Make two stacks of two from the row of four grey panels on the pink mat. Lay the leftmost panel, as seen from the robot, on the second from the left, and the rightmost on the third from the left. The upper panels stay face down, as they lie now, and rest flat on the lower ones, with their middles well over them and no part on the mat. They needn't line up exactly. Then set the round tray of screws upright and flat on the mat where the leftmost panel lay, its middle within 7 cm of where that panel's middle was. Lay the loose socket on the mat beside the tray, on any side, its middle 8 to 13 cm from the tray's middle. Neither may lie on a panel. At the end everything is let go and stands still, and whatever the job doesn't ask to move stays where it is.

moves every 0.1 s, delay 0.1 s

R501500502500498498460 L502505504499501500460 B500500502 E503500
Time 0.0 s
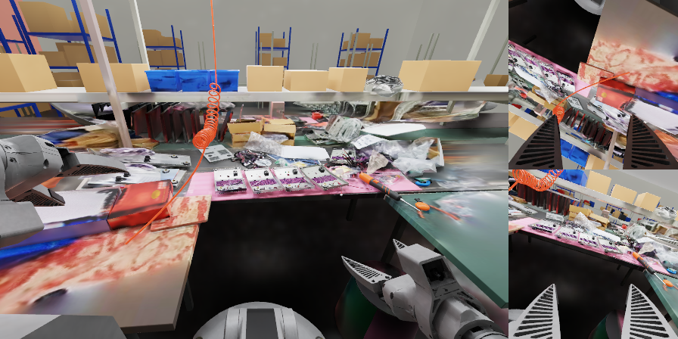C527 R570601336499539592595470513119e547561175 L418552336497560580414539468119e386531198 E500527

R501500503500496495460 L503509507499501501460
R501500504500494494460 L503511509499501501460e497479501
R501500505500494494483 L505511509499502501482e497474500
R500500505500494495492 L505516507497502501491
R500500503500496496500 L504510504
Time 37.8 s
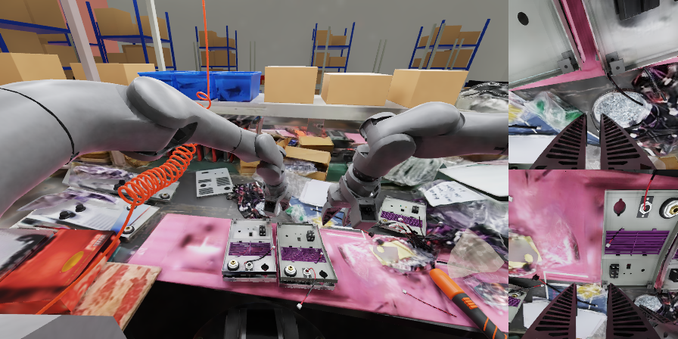C527 R564613375503592539400500506053e628531291 L530636424518584550406500534023e470514327 E500527

L501502501
L501502501
L501501502
L501501502
L500501502
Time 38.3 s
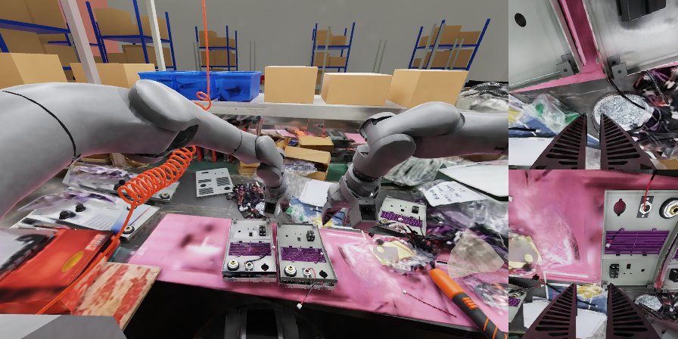C527 R564613375503592539400500506053e628531291 L530637424519584550406500534023e470515327 E500527

L500502501
L501501502
L501502502
L501502502
L501502501
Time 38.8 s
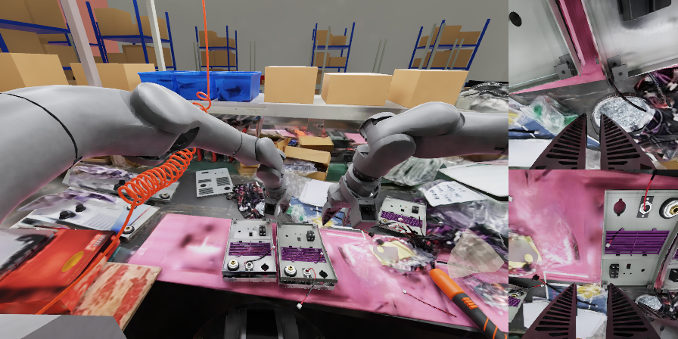C527 R564613375503592539400500506053e628531291 L530638424519584550406500534023e470516327 E500527

L501501501
L500500500
hold
L500499500
L500498499
hold
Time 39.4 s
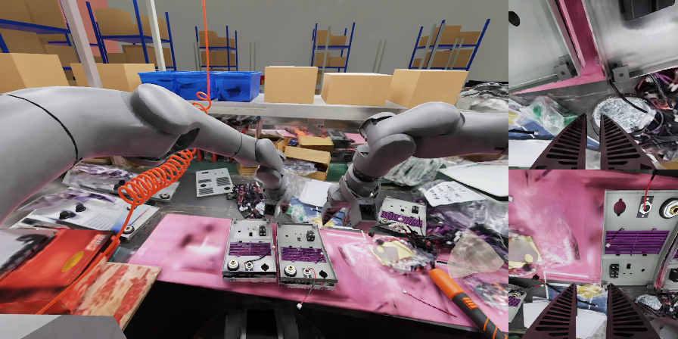C527 R564613375503592539400500506053e628531291 L530638424519584551406501534023e470516327 E500527

hold
hold
hold
L500499501500500500477
L500499501500500500477
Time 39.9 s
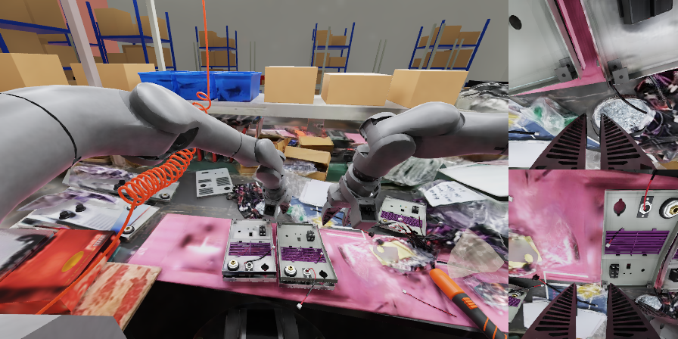C527 R564613375503592539400500506053e628531291 L530638423519584550406500534005e470515327 E500527

L500499501500500500495
hold
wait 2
L502495499
L504490498
L507482497
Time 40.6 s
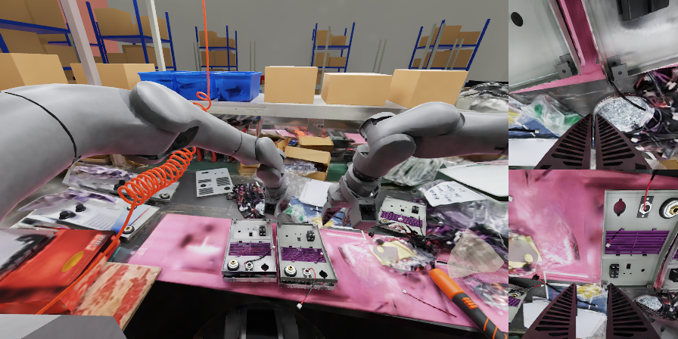C527 R564613375503592539400500506053e628531291 L531636424519584551406500534004e470513327 E500527

L509476496
L506467494
L501463492500499500497
L486465491500497500497
L474470489500497500497
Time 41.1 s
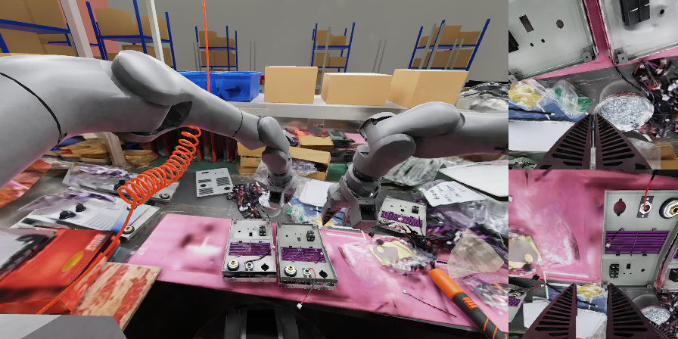C527 R564613375503592539400500506053e628531291 L531622419518585550405501532004e465503326 E500527

L468472489501496500497
L468471490501496500497
L468472489501497500497
L467472489501496500497
L467472489501496500497
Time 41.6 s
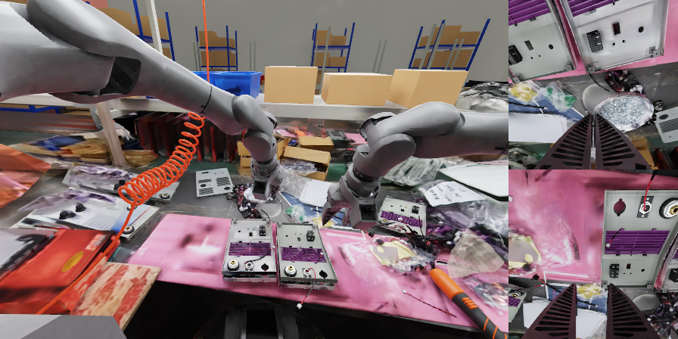C527 R564613375503592539400500506053e628531291 L515609412514585551404500527003e449489322 E500527

L468471489501496499497
L468472488501496499497
L468472489501496500497
L481482494
L495492499
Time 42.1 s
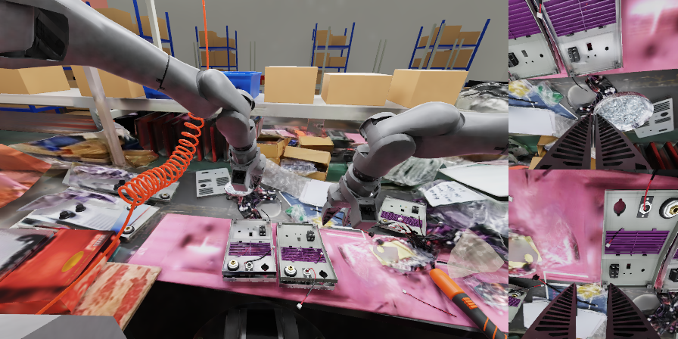C527 R564613375503592539400500506053e628531291 L501597407511584553402500521003e436480317 E500527

hold
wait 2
L492507499e495503501
L473526496500497502497e485512504
L454548488501494503497e474524506
L444566473501493503497e464535506
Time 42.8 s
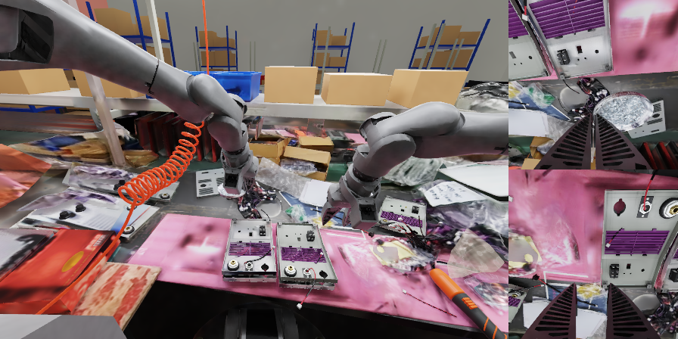C527 R564613375503592539400500506053e628531291 L490606406506584554402496517003e429484316 E500527

L447571458500493501497e459541503
L457566445499492498497e458543499
L471554441498493496497e462540495
L484539447498494494497e470533493
L493522465498495495497e481521494
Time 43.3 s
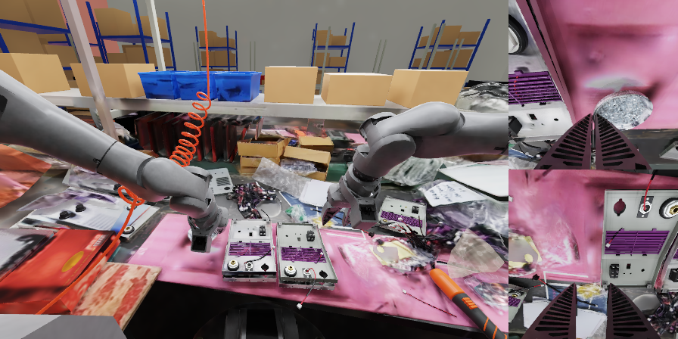C527 R564613375503592539400500506053e628531291 L470635382502584555400498506003e413500317 E500527

L499509484499497498497e492510497
L500503495
L501502498
L501502499
L501501499
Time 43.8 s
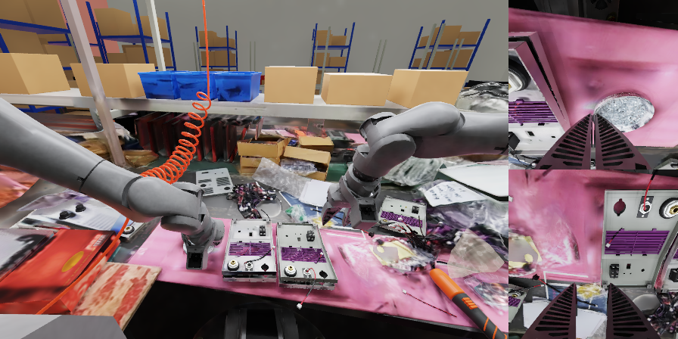C527 R564613375503592539400500506053e628531291 L469637378501584554400500503003e409503315 E500527

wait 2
L501479503500500500539
L501456507501499500539
L501451527504496500527
L501459541506494500505
L499478528504496500500
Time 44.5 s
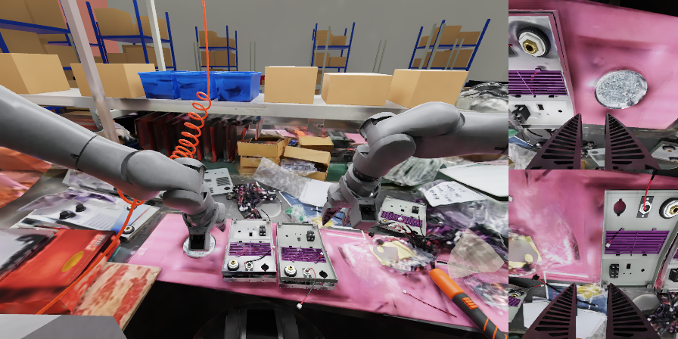C527 R564613375503592539400500506053e628531291 L470621387499582557400500498041e409497312 E500527

L498493510
L498498502
L499498502
L499499502
L499499502
L499499502
hold
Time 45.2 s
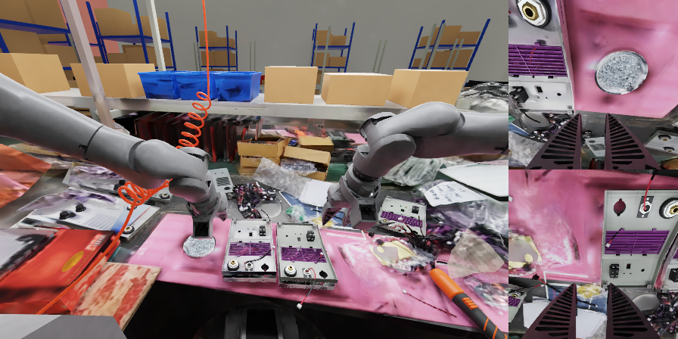C527 R564613375503592539400500506053e628531291 L470619389499581558400500497041e410496313 E500527

hold
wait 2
L500501502e502500501
L498502509500500501500e505501504
L495505518501500502500e508503507
L495509526501500503500e512506510
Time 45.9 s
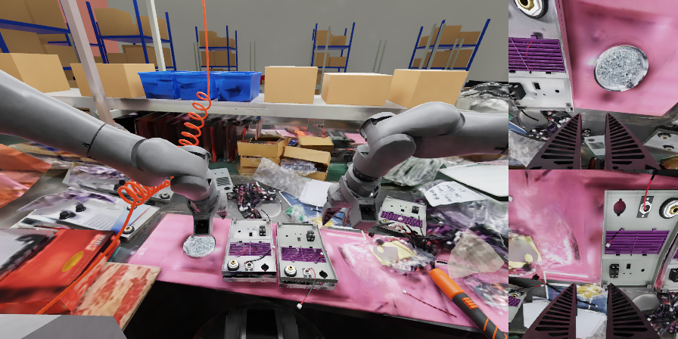C527 R564613375503592539400500506053e628531291 L469619393498581559400499497041e412496314 E500527

L494511533501500503500e515508513
L493513539501500503500e518510514
L494514543501500503500e521512516
L495514545501500503500e523514516
L497514545e525516516
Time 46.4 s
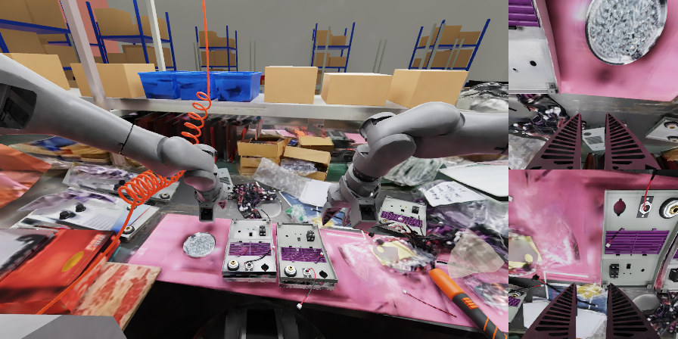C527 R564613375502592539400500506053e628531291 L466623415494579561400495496041e421501321 E500527

L499514544500500502500e527518516
L502514543e528519515
L505514539500500501500e529521514
L506514535500500500500e528521512
L508514530500499499500e527521510
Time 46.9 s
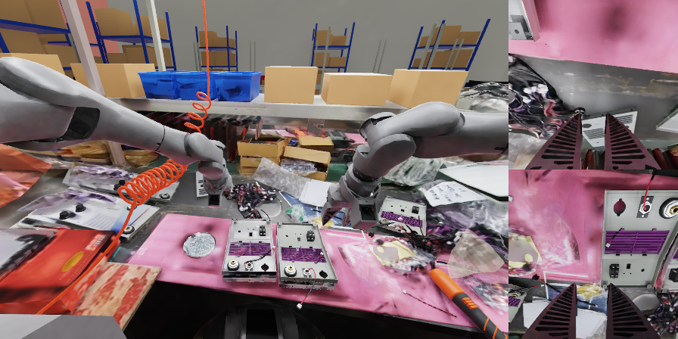C527 R564613375502592539400500506053e628531291 L467627438493578563400494496041e435509327 E500527

L509512526500499498500e526520508
L510512521499499498500e525519506
L510511517499499498500e522518504
L510511512499500497500e519516503
L508510508e515513502
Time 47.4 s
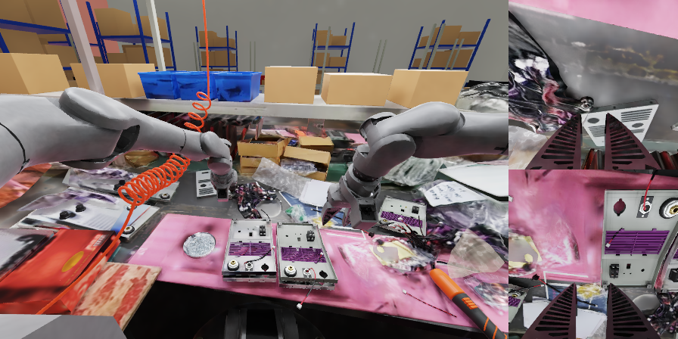C527 R564613375502592539400500506053e628531291 L472631450495578563400499494041e446517330 E500527

L505508505499499499500e511510501
L503507501e507507501
L501505499e503503500
L500503499
L500503498
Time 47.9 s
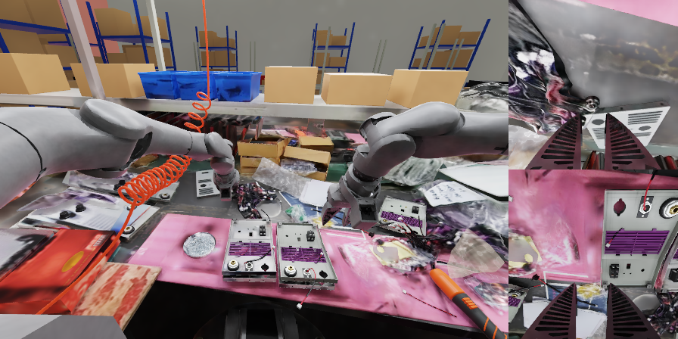C527 R564613375502592539400500506053e628531291 L473632451495578562400500493041e450520330 E500527

L500503498
L500503498
L500502499
hold
hold
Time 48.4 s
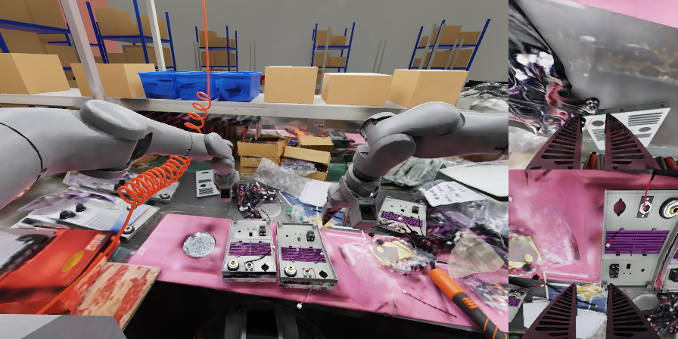C527 R564613375502592539400500506053e628531291 L473633451495578562400500493041e450521330 E500527

hold
L500507499e501504500
L501518498e505511500
L502520499e507512500
L501511500e504507500
L500502501
hold
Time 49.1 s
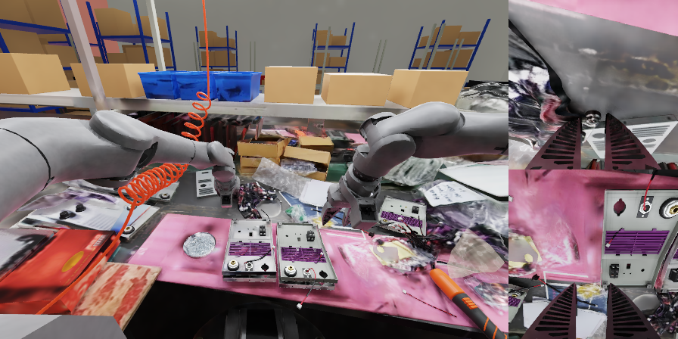C527 R564613375502592539400500506053e628531291 L474639450495578562400499493041e451524330 E500527

hold
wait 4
L500500500500500499471
L500500500500500499471
L500500500500500500486
L501499500500500500486
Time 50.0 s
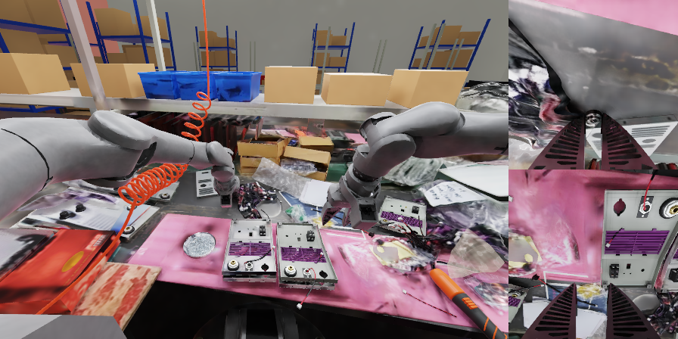C527 R564613375502592539400500506053e628531291 L474639450496578562400500493027e450523330 E500527

L500500500500500500486
L498481497
L498463493500498500490
L496457482501496500490
L494463471501494500490
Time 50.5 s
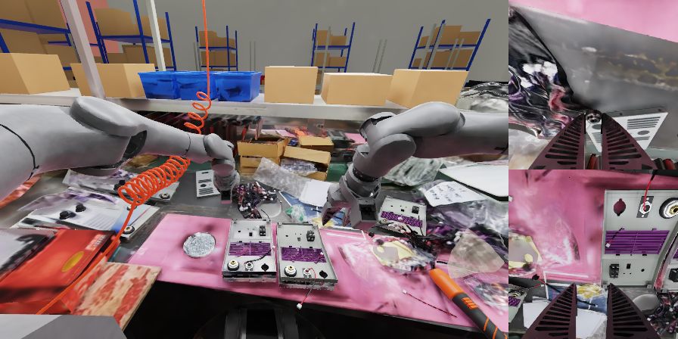C527 R564613375502592539400500506053e628531291 L473629446494579562400499491027e444517330 E500527

L493467465501494499490
L493467465501494499490
L496480479501496499490
L499491495
L499498500
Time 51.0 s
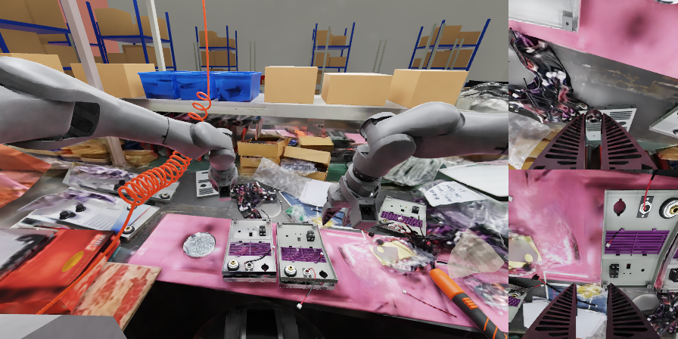C527 R564613375502592539400500506053e628531291 L471619433490578562401500483027e431506326 E500527

L499498501
hold
hold
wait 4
L499503497e500501500
L498511488500499501490e498503500
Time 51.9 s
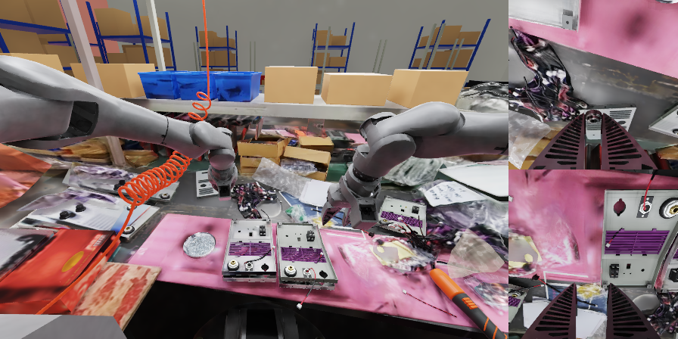C527 R564613375502592539400500506053e628531291 L471618433490578562401500483027e430507326 E500527

L497521476501498501490e496506500
L497529465501497501490e494509500
L496532455500496500490e493511500
L496532449499495499490e493511500
L495528449499495499490e493510499
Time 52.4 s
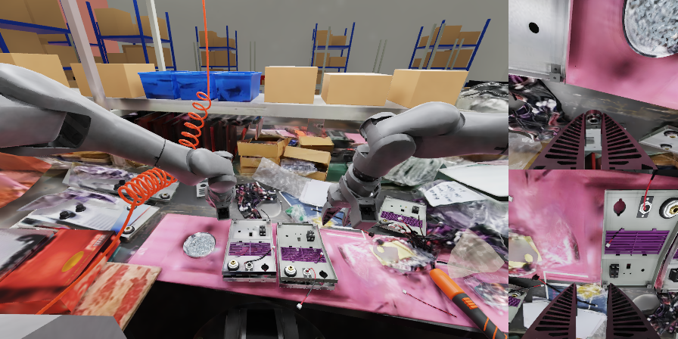C527 R564613375502592539400500506053e628531291 L467631414484577561403499476027e428509326 E500527

L497522457499496499490e494508499
L498514471e496505499
L500506487e498502499
L501502496
hold
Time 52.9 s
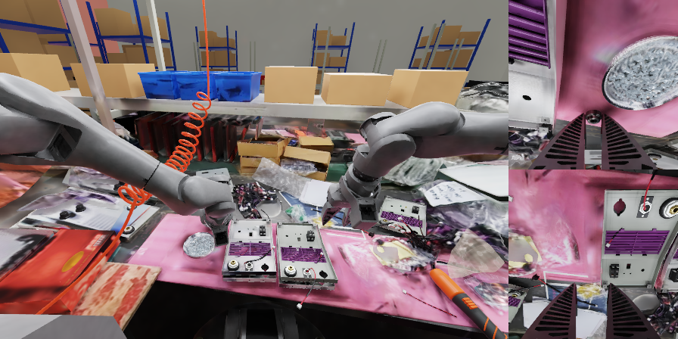C527 R564613375502592539400500506053e628531291 L466637402482578560404499473027e426512326 E500527

hold
hold
L501501499500500499520
L501501499500500499520
L501501500500500500515
hold
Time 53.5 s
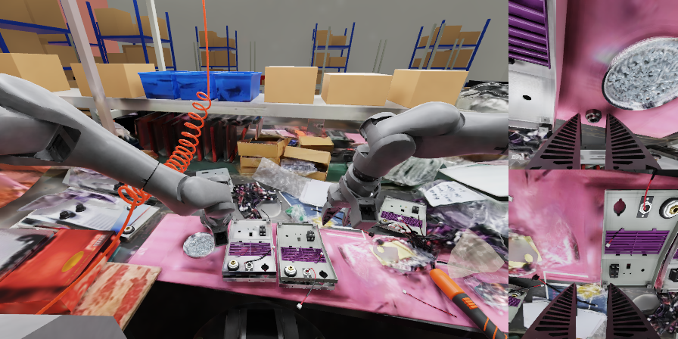C527 R564613375502592539400500506053e628531291 L466637402483578560404500473044e426512326 E500527

hold
hold
hold
L499481499
L500462497
L507457487
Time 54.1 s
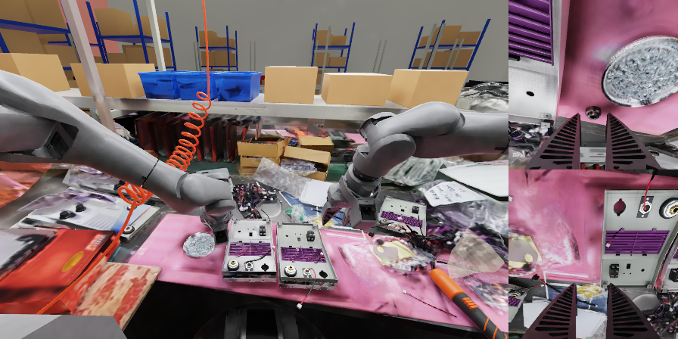C527 R564613375502592539400500506053e628531291 L466631401482578560404500472044e426508324 E500527

L511462477
L514466471e507465492
L515466470e512461491
L512474485
L504489496
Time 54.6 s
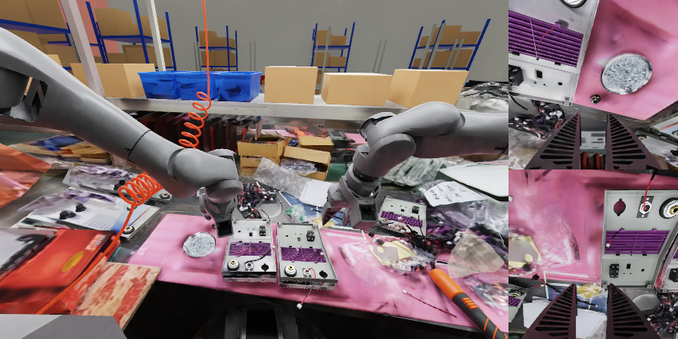C527 R564613375502592539400500506053e628531291 L472615390483578560404500473044e426495321 E500527

hold
L499500498
L500501498
L500501498
hold
hold
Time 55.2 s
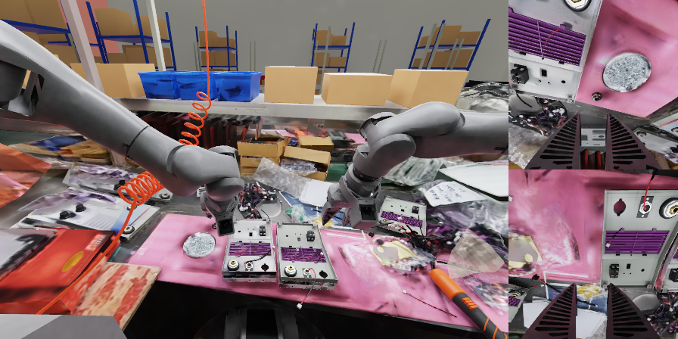C527 R564613375502592539400500506053e628531291 L472615389483578560404500473044e426494321 E500527

hold
hold
hold
hold
hold
